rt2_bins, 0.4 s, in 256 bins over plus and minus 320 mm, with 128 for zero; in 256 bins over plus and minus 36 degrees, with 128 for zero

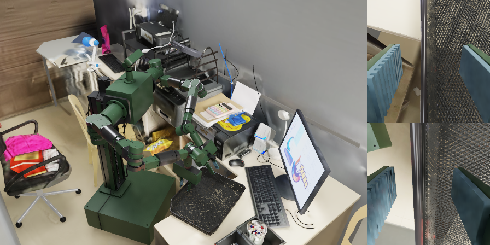R 450 -294 64, -8 2 -100, 96 -26 -8, 43. L 572 -144 96, 56 -9 -82, -26 -96 -8, 46. Camera 872 -1473 1341, -28 78 -56, 94 34 0

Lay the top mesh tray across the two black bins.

0 127 128 126 128 128 129 167 132 128 124 128 128 128 120
